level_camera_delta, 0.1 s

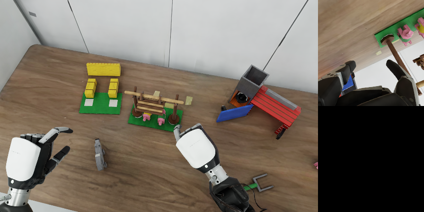R 93 698 276, 13 64 76, -81 -38 45, 55, tips -12 116 181, -9 193 174, -12 129 110, -34 125 105, -51 127 109. L -248 599 217, 61 60 52, 25 -76 60, 44, tips 55 124 171, 51 189 164, 41 132 105, 62 129 97, 78 128 96. Camera 764, 0 88 48, 100 0 0

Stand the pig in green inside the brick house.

R478504502505489484489t501503500i501497500 L500500500500500500505t500501500i500499500m500500500r500500500l500500500
